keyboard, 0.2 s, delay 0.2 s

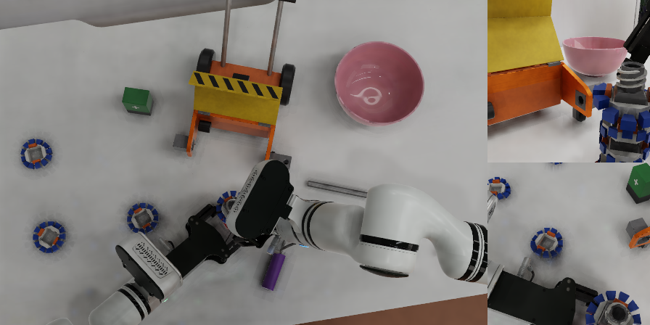R 8 867 148, -42 88 22, 44 -1 90, 58. L -22 959 153, 66 39 64, 70 -1 -72, 47. Camera 975, 0 97 25, 100 0 0

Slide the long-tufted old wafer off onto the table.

R> a5 f2 w2 L> x45
